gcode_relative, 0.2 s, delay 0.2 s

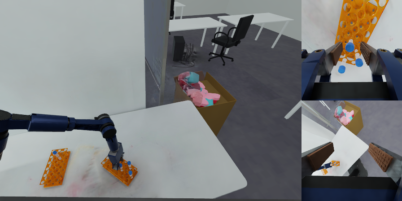R 249 -499 711, 57 2 -82, -49 -79 -36, 75. L 381 184 111, 0 0 -100, 98 -21 0, 41. Base. Camera 17 0 972, 73 0 -68, 1 -100 0

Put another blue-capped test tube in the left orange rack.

T2 G91 G1 X2.5 Y1.7 Z-0.4 A0.3 B-0.4 C0.4 S10.1
